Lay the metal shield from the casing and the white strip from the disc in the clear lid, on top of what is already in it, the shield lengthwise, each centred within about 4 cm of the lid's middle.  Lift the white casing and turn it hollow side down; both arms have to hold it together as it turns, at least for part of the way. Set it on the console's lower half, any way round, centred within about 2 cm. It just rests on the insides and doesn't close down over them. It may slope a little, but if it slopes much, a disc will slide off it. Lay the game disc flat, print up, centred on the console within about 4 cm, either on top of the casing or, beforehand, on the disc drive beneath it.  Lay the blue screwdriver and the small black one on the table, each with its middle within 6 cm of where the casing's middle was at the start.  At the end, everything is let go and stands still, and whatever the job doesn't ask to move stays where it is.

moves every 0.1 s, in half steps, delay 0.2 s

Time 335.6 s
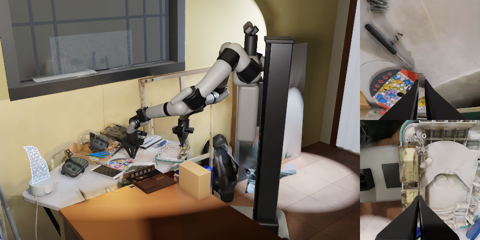C520 R503701707494598480403499524002e554648779 L442707685499600501590502456009e515619644

R503500503 L503500495
R505502503 L505502496
R506502500 L505502496
R504500501 L503502497
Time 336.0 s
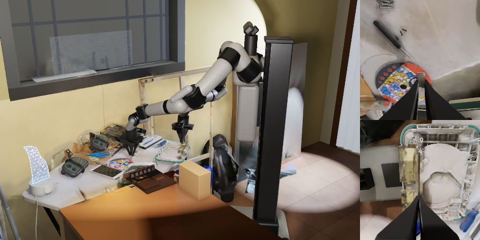C520 R502699707493598480403498523002e552646780 L441705685498600501590502456009e515617643

R504500501
hold
hold
hold
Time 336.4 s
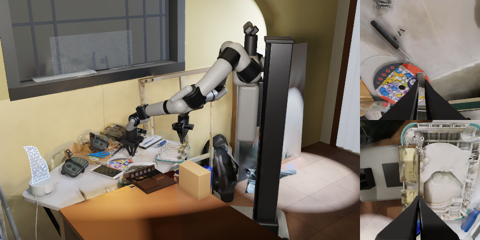C520 R503699707494598480403499524002e552646780 L442706685499600500590501456009e515617643

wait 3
R502496512 L502492512
R503494524 L505484524
R505484557 L511478563504502505493
R505476582 L513470594506504506493
R496482614501504502499 L518480631509506508493
R496494627502506499499 L519490649509506510493
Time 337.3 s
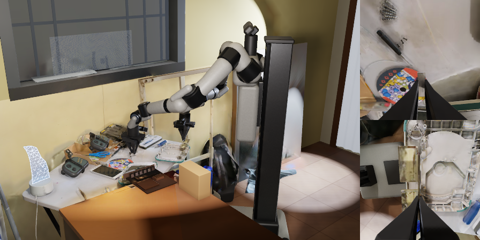C520 R504696717494598480403499524002e558642788 L444703693498600501590502457009e514617646

R494500628502506499499 L524496658510508512493
R498500614501504497499 L524496658512508511493
R500502601501504497499 L525498654509506510493
R500502594 L524500650509506510493
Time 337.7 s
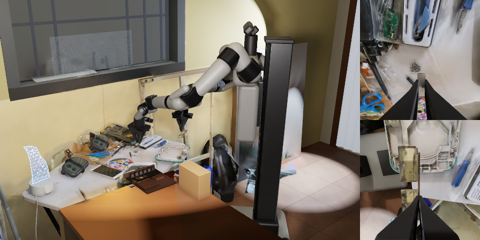C520 R501693741493598480404499528002e570637800 L448701721492599507589510455009e512620658

R498502587500502500499 L524504645509506510493
R497502585500504500499e533460532 L524506637509506510493
R496500562 L515528588506504506493
R493500546 L507548544
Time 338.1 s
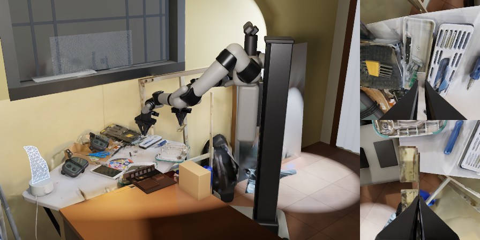C520 R501693757494598480405501531002e578633806 L452702745487599512587517454009e513624672

R495502518 L499548511
R495502510 L499536503
R494500502e497488505 L499510511
R494500502e497486505 L499496517
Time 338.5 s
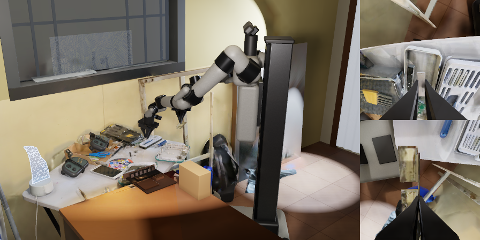C520 R501693764494598480405501531002e581628809 L454711751486598512587518454009e515627683

R495498504 L497494511
R494496502 L497494509
R496498501 L496494508
R496498501 L496494508
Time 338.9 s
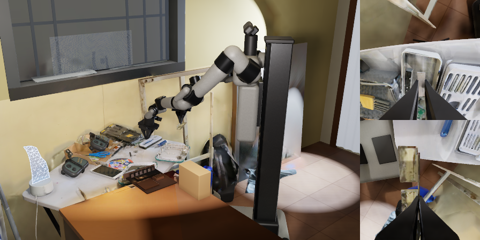C520 R501693764494598480405501531002e581627810 L454712752487598512587518454009e515627684

L495496506
L497496503
hold
hold
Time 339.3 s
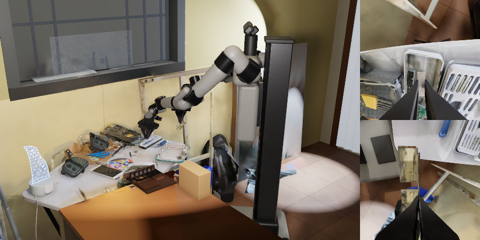C520 R500693764493598480405500531002e581627810 L454712753486598514586519453009e515627684

hold
L500500500500500500514
L500500500500500500512
L500500500500500500510
L500500500
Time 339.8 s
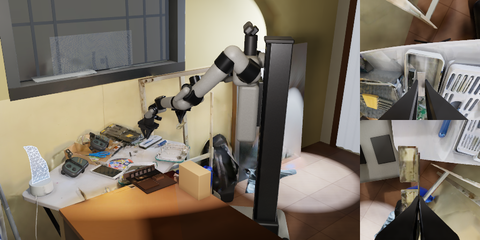C520 R500693764493598480405500531002e581627810 L454712753486598514586519453014e515627684

hold
hold
L500486500
L500472500
L500446487501498497526
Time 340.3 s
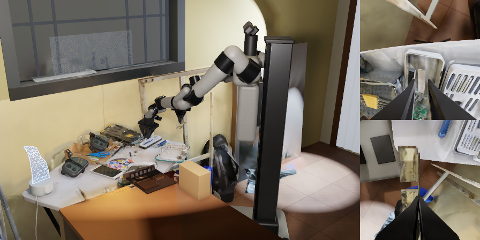C520 R500693764493598480405500531002e581627810 L454711754485598515586520453019e515627682

L498430467501494496526
Re492480507 L493442431505488494515
Re490476507 L494464406510484493500
R486500502503504501499 L497486375513480488500
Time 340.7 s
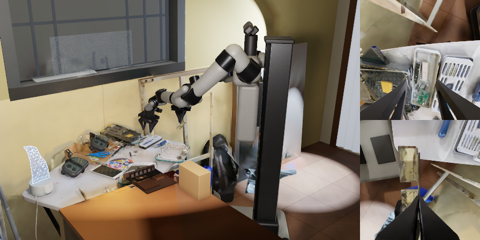C520 R501693764493598479405500531002e580627810 L454696753486597520587521455045e513625672

R472502498501506502499 L495490357515478487500
R447508485497510499499 L494482353519476486500
R423510480499514498499e429530466 L498482354521476485500
R397506473500518500499e410530455 L499480349521476485500
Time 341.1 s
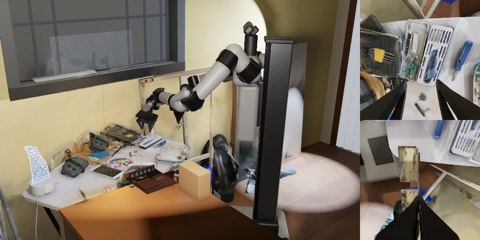C520 R497694764492598481406499533002e576627808 L455692733491595529592519466045e515624652

R386498471499518503499 L504482346522476485500
R386498471499518503499 L505478343524476484500
R395504466499516503499 L506480339522476483500
R403506465498514501499 L506480339522476483500
